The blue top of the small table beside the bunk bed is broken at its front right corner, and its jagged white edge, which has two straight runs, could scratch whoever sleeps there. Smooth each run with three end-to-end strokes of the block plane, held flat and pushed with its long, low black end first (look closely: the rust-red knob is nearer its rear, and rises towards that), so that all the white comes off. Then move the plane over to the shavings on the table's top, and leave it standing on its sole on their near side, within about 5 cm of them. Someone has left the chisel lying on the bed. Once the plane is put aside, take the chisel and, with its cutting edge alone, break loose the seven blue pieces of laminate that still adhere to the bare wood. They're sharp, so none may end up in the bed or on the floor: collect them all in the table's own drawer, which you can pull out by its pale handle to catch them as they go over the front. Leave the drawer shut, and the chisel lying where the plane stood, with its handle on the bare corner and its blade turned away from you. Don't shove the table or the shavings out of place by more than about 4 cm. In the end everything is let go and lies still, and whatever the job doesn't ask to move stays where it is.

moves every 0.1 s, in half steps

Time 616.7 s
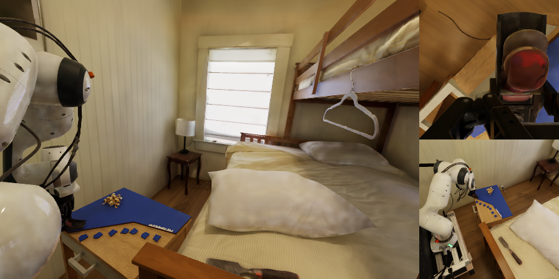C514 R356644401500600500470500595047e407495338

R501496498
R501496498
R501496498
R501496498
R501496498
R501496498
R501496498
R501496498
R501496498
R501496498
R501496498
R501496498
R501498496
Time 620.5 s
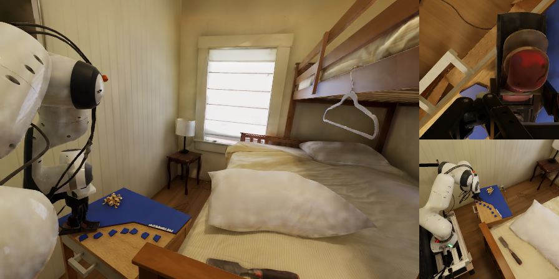C514 R369648404501600498469502595047e413496341

R543512524
R543510524
R545510523
R545510523
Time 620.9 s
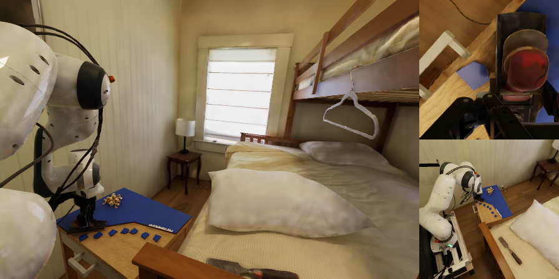C514 R377648407501600498469502595047e417496342

R545508521
R547508521
R548508519
R548508519
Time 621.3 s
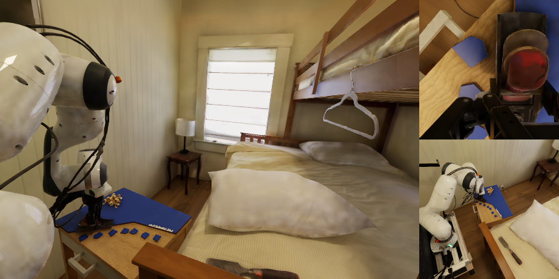C514 R382648409501600499469502595047e420496342

R548508519
R548508519
R548508519
R548508519
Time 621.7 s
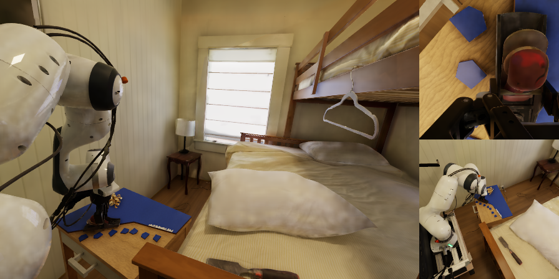C514 R390648412500600499469501595047e424496343

R548508519
R548508519
R548508519
R549508520
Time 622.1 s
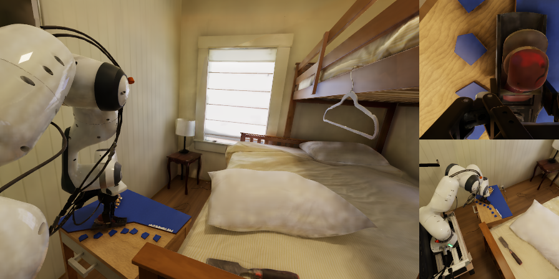C514 R397648414500600499469501595047e427496344

R549508520
R549508520
R547508523
R545508523
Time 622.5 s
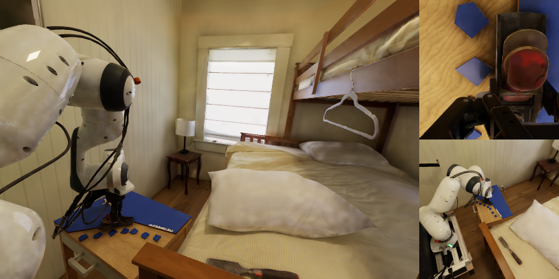C514 R403648415500600499469501595047e430496344

R546508525
R546508525
R544508528
R545508530
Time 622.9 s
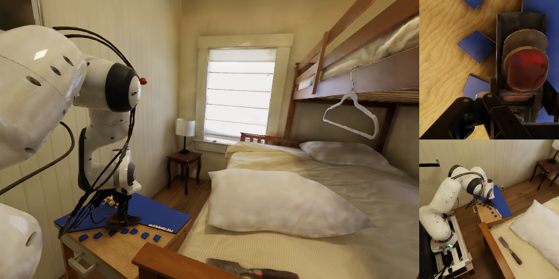C514 R410648417500600499469501595047e434496344

R545508532
R544508534
R543510532
R541510531
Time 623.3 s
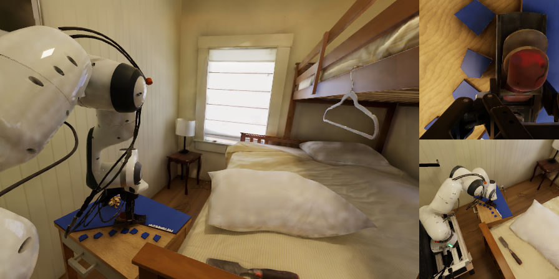C514 R417647419500600500469500595047e437496344

R527494526
R514476521
R500468516498516501490
R493460514498536501490
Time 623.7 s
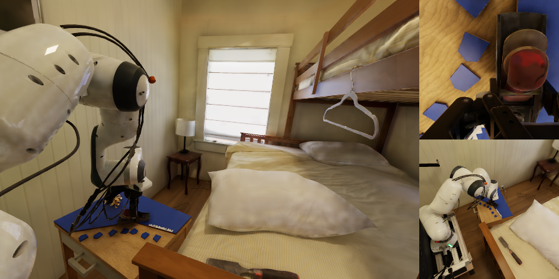C514 R420645421500600500471500596047e439495343

R490472511498556501490e469482492
R487484507498570501490e460490496
R488498501498576499490
R487506499498578499490
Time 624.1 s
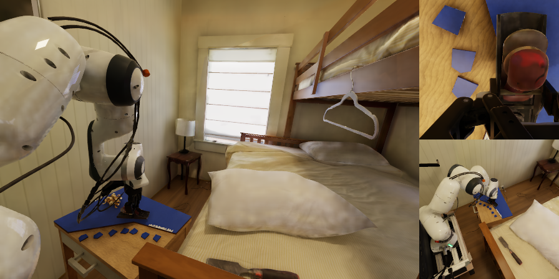C514 R419642423499600500502500600047e436493342

R492520500499562498490
R494532502499548498490
R499530504499530498490
R500528506502520499490
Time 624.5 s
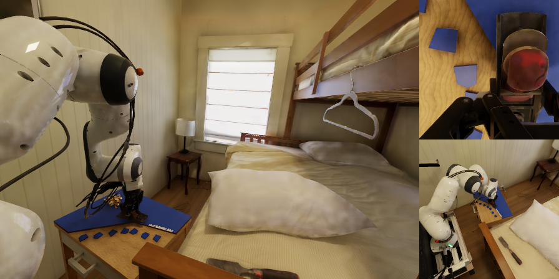C514 R418643421500600498522502598047e433494342

R499524511502512499490
R499520513504510499490
R498516515504508499490
R496516516504508499490
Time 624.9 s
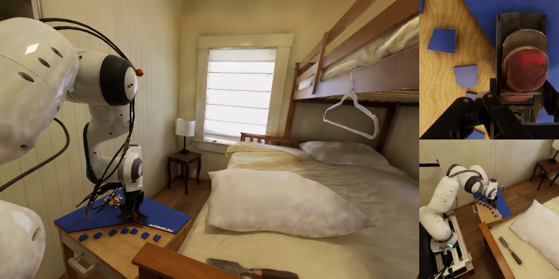C514 R419644421500600499525501597047e432494343

R495516514502506499490
R495512512
R497508511
R501504510
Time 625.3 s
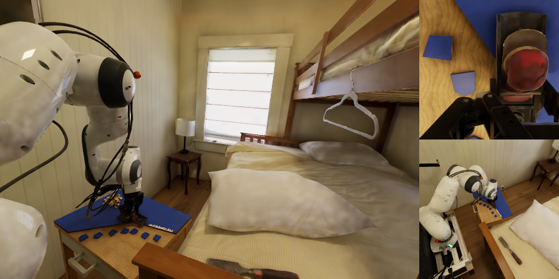C514 R418646422500600499527501596047e431496344

R502500508
R503498503
hold
hold
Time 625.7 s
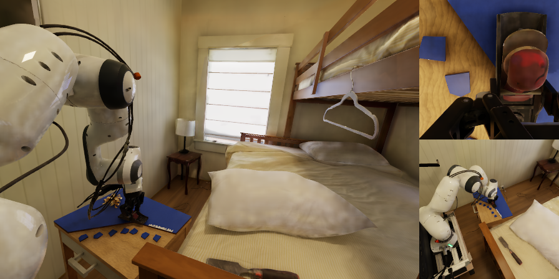C514 R418646423500600500527500596047e431497344

R501498496
R501498496
R501498496
R501498496
R501498496
R501498496
R501498496
R499498496
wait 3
R499504498
R499512498
R499518498
R499524498
R510522497
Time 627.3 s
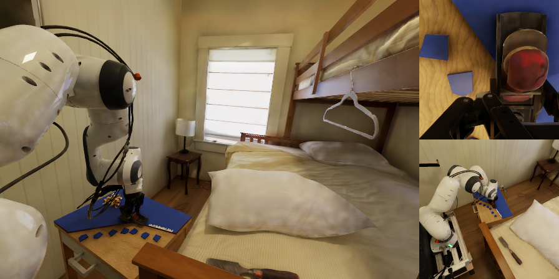C514 R419647422501600499527501596047e431497344

R522518496
R534514497
R542510495
R547508492
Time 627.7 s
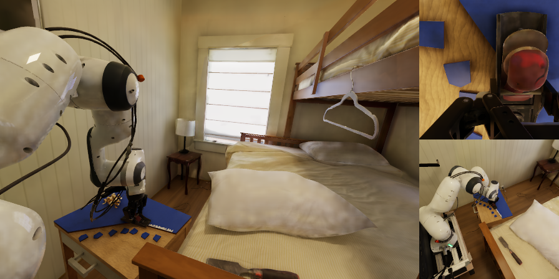C514 R423648422500600498528502596047e433497344

R546508488
R547508482
R548508477
R549508473
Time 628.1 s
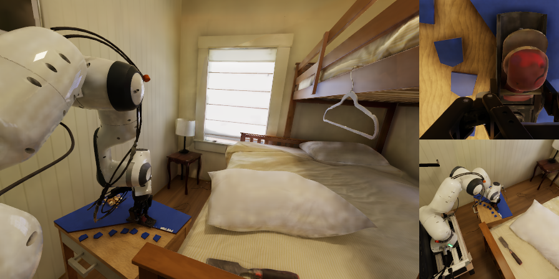C514 R429648422500600498528502596047e436497344

R549508473
R551508472
R551508472
R550506470
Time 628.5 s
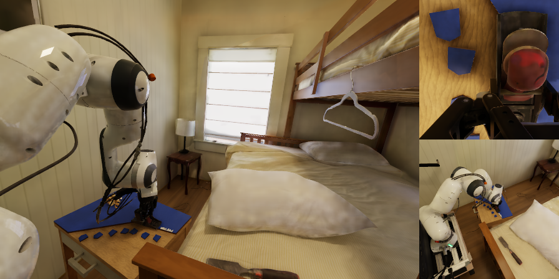C514 R437648420500600498528502596047e440496344

R548506471
R548506471
R549506473
R551506472
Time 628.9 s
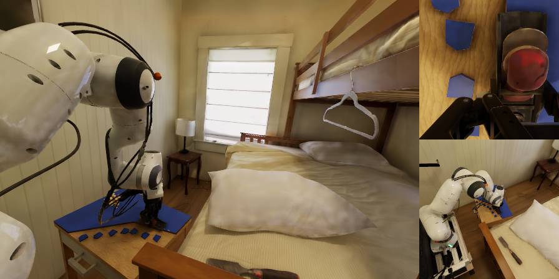C514 R443648418500600498529502596047e443495343

R551506472
R551506472
R551506472
R551506472
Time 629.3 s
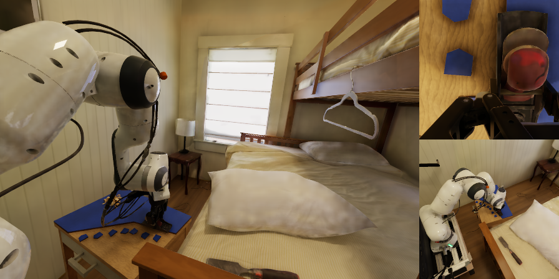C514 R450649416499600498529502596047e446495342

R549504473
R549506473
R549504475
R549504475
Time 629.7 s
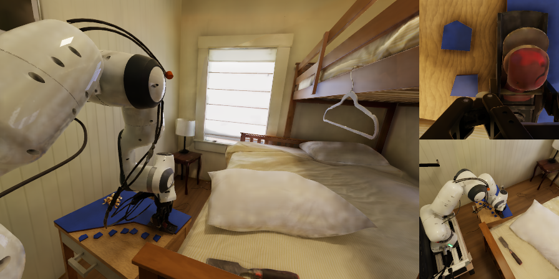C514 R457649414499600498529502596047e450495341

R549504475504496499490
R549504475504496499490
R549504475504494499490
R549504473502494499490
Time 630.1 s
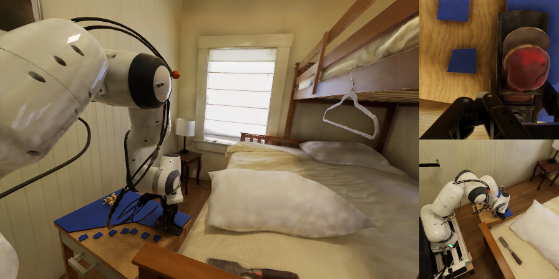C514 R464649412499600499529502596047e454494340

R547504475
R545504476e516496492
R542504477e514496492
R528486480
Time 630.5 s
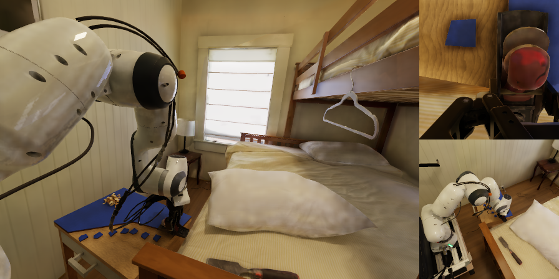C514 R471649410499600499528502596047e457494339

R516468483
R484456494
R453444502
R403454515
